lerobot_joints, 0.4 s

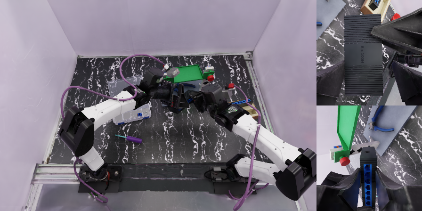R joints 35 62 49 -24 21 86, 296 -128 204, 81 13 -57, -47 -42 -77, 27. L joints -43 94 71 -11 26 -26, 273 -68 199, 25 -84 -49, -62 -53 59, 86. Camera -186 13 939, 51 2 -86, 1 -100 -2
{"right_j1.pos": 35.4, "right_j2.pos": 62.0, "right_j3.pos": 48.7, "right_j4.pos": -24.0, "right_j5.pos": 21.3, "right_j6.pos": 86.1, "right_grip.pos": 32, "left_j1.pos": -42.7, "left_j2.pos": 93.6, "left_j3.pos": 71.1, "left_j4.pos": -10.6, "left_j5.pos": 26.0, "left_j6.pos": -25.8, "left_grip.pos": 100}

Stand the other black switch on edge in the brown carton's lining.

{"right_j1.pos": 35.7, "right_j2.pos": 62.2, "right_j3.pos": 48.8, "right_j4.pos": -23.7, "right_j5.pos": 21.1, "right_j6.pos": 86.9, "right_grip.pos": 17, "left_j1.pos": -37.3, "left_j2.pos": 90.0, "left_j3.pos": 77.0, "left_j4.pos": -22.3, "left_j5.pos": 28.5, "left_j6.pos": -22.3, "left_grip.pos": 100}
